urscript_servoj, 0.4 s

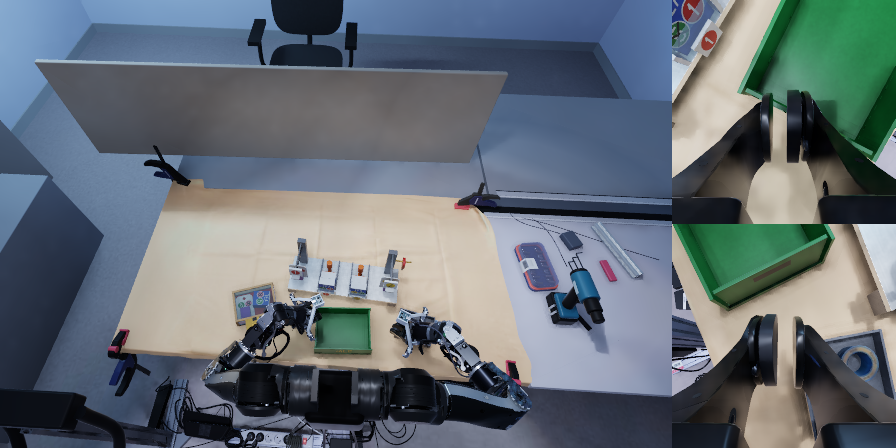R joints 3 63 -30 109 46 32 -28, 243 -173 108, 30 63 -71, 90 -43 0, 9. L joints -15 -37 33 114 -42 -19 65, 279 72 90, 33 -56 -76, -87 -50 -1, 8. Camera -143 1 1255, 55 2 -83, 5 -100 1
servoj([0.0456, 1.0956, -0.5199, 1.9030, 0.8023, 0.5576, -0.4832]) # right
rq_move(229) # right
servoj([-0.2643, -0.6431, 0.5791, 1.9880, -0.7398, -0.3367, 1.1298]) # left
rq_move(233) # left

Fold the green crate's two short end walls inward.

servoj([0.3805, 0.8505, -0.8306, 1.7283, 0.7116, 0.6807, -0.6418]) # right
rq_move(233) # right
servoj([-0.2533, -0.7339, 0.6327, 1.8973, -0.7557, -0.6021, 1.0072]) # left
rq_move(235) # left
